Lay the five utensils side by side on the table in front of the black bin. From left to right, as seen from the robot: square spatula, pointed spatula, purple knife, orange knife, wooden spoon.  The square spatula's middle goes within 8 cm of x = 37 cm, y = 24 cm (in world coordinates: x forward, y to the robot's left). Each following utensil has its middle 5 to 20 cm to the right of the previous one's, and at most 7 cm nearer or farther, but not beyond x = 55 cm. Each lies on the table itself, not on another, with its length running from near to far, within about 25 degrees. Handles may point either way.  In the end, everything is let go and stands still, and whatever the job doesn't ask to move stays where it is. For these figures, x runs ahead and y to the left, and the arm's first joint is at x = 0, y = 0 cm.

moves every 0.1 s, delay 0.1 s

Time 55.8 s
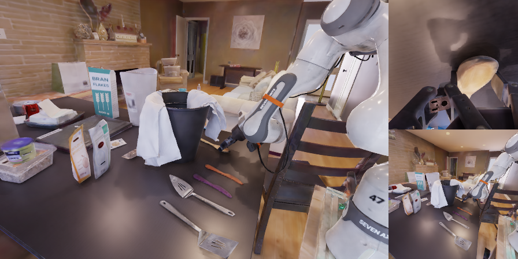C525 R543617456456583536435498424048e612480391

R533483424498494498490
R534483427498493498490
R535483433499492498490
R536485445499492498490
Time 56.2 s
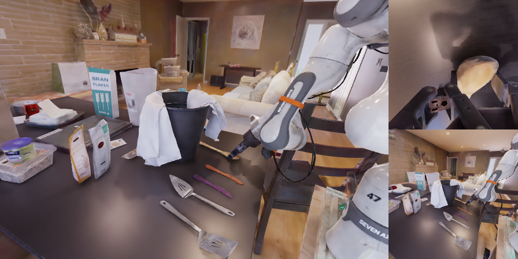C525 R552616437456584532438497422048e617475386

R536486455499492498490
R532491466500493498490
R528497473500494498490
R519501479500496499490
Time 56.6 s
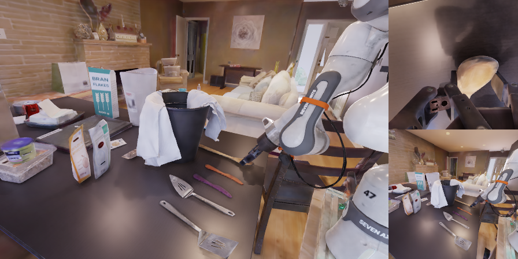C525 R562616426455584529443497418048e625471381

R512503484500497499490
R506502489
R502500491
R500499493e507500497
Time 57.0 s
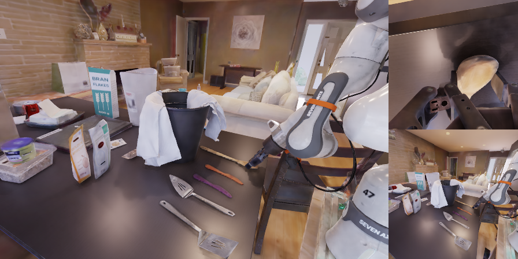C525 R566617423455585528444498417048e627471380

R499499494e507500497
R499499494500498501525
R499498495499499501525
R499498496499499501525
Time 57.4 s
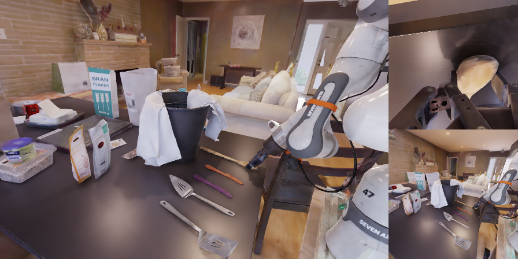C525 R567617422455585528445498416051e628471380

R499498497500499500517
R500500498500499500507
hold
hold
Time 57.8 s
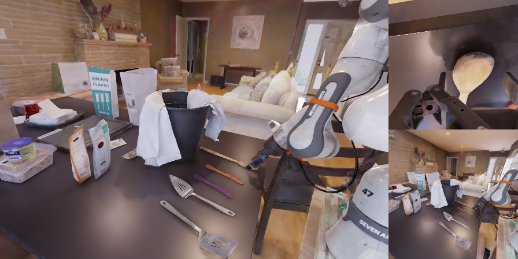C525 R566617421454584528446498416073e630471380

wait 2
R500485500
R500470500
R499450499497501492517
R501435497494503483517
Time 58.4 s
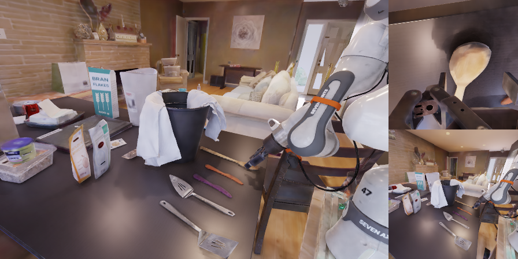C525 R564614421452584527447497415073e631471378

R504429495492504472514
R507428493491505463500e526462396
R507433494490506460500e528476416
R505430499491506459500e526485433
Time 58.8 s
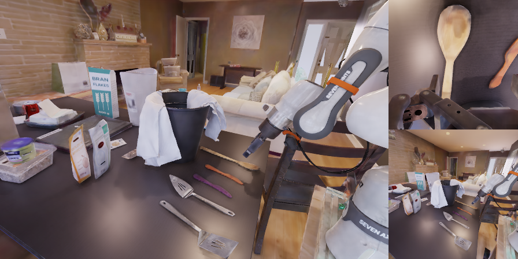C525 R560600418461590518449495414089e634459359

R506434508495506465500e523490446
R505437516499507473500e521494458
R504444519502507481500e518497469
R501459516503507491500
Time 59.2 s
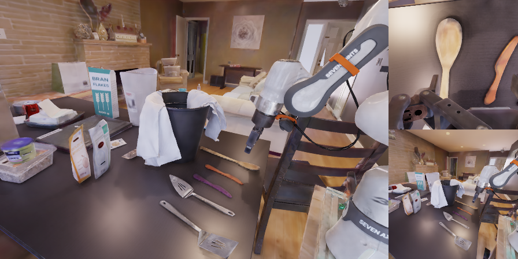C525 R561591416488599512449504414089e637456348

R498477511501506498500
R497489507500505501500
R495491506500505502500
R493491507501504503500
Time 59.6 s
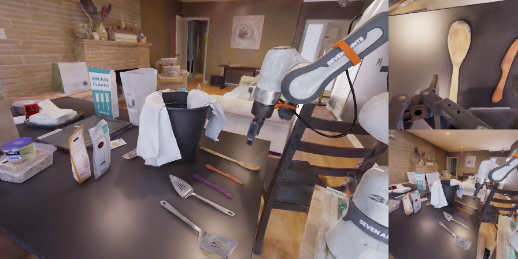C525 R563585417495599513448509415089e639455344

R492491507501504503500
R493492506501503502500
R495495505
R497497503
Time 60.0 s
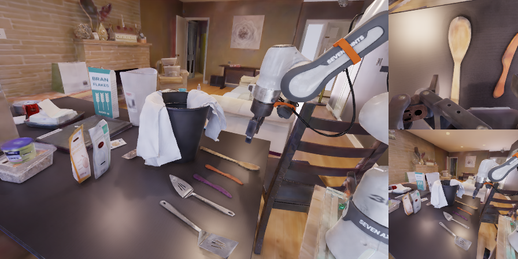C525 R562584418494599514446508416089e640456344

hold
hold
hold
hold
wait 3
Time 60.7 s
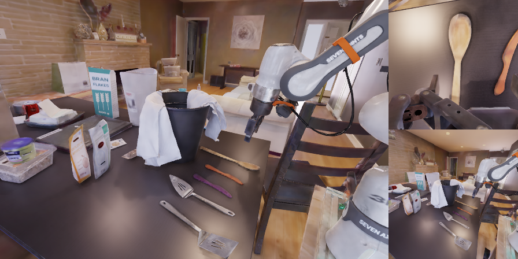C525 R561583419493599514445508417089e640456344

hold
hold
hold
hold
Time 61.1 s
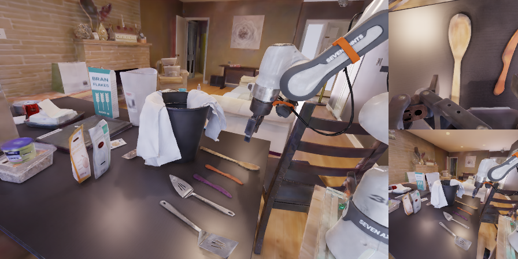C525 R561583419493599514445508417089e640456344

hold
hold
hold
hold
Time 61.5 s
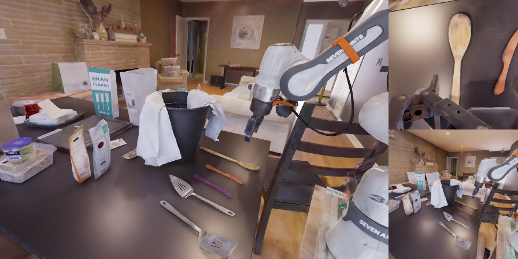C525 R561583419493599514445508417089e640456344

hold
hold
hold
hold
